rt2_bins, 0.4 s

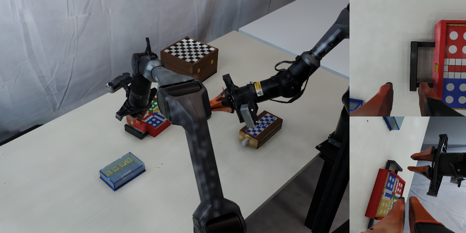R 296 -8 151, 67 64 -38, 28 25 92, 0. L 472 137 82, 22 5 -97, 13 -99 -2, 25. Camera -301 715 870, 56 -54 -63, -70 -72 0

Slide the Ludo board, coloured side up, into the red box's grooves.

0 128 128 128 128 128 128 255 124 130 133 128 128 128 189
